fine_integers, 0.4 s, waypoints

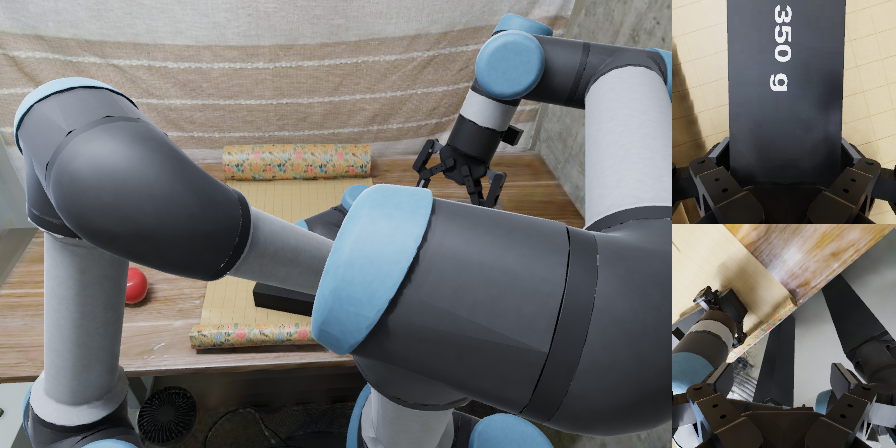R 370 -233 328, -19 30 -93, -72 -69 -8, 85. L 428 -58 31, 5 17 -99, 96 -29 0, 85. Camera -203 -12 817, 74 -5 -67, -7 -100 0
36995,-23262,32802,-26738,11148,4423,8493,42756,-5780,3055,-24305,-18065,-2061,8469

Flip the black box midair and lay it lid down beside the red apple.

36997,-23233,32810,-26746,11148,4412,8494,42756,-5780,3855,-24398,-17944,-2112,5063
